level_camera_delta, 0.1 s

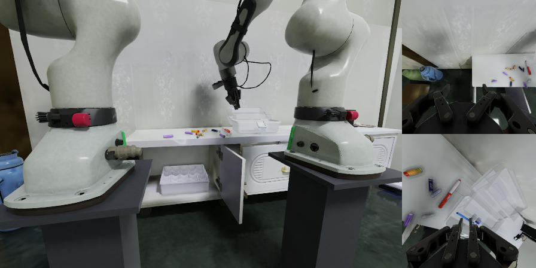R 214 20 969, 35 92 17, 63 -37 69, 20. L -380 -223 692, -10 88 47, 98 0 20, 88. Camera 498, 0 19 98, 100 0 0

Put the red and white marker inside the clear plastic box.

R451530531503536511500 L500500500500500500501
